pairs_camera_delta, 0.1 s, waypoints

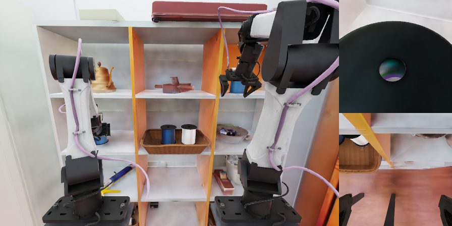R 268 -78 578, -4 74 67, 100 3 2, 90. L -392 114 772, -28 34 90, 95 -7 32, 76. Camera 676, 1 -97 -24

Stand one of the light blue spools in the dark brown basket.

L: position x=+0 y=-11 z=-4 rotation rx=+1.0 ry=+0.1 rz=+0.5 grip=-40
